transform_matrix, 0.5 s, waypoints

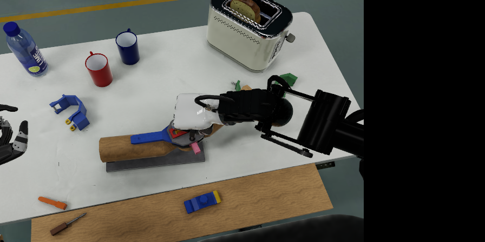R 414 -52 188, -24 10 -97, 44 90 -2, 13, tips -58 128 174, -66 167 193, -64 126 142, -82 132 131, -102 138 120. L 418 281 364, 41 -87 26, 80 48 36, 23, tips 20 125 183, 21 186 193, 28 136 142, 50 141 136, 71 145 129. Camera 98 30 867, 46 -8 -89, -17 -99 0
right matrix: -0.865 0.443 -0.236 0.414 0.433 0.896 0.095 -0.052 0.254 -0.020 -0.967 0.188; gripper: 0.013; thumb: -0.058 0.128 0.174; index: -0.066 0.167 0.193; middle: -0.064 0.126 0.142; ring: -0.082 0.132 0.131; little: -0.102 0.138 0.120
left matrix: 0.437 0.799 0.413 0.418 -0.061 0.484 -0.873 0.281 -0.898 0.356 0.260 0.364; gripper: 0.023; thumb: 0.020 0.125 0.183; index: 0.021 0.186 0.193; middle: 0.028 0.136 0.142; ring: 0.050 0.141 0.136; little: 0.071 0.145 0.129

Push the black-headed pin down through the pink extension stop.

right matrix: -0.863 0.443 -0.244 0.414 0.436 0.896 0.085 -0.051 0.257 -0.033 -0.966 0.176; gripper: 0.000
left matrix: 0.437 0.800 0.412 0.418 -0.060 0.482 -0.874 0.281 -0.898 0.357 0.258 0.364; gripper: 0.030; thumb: 0.020 0.126 0.183; index: 0.021 0.185 0.193
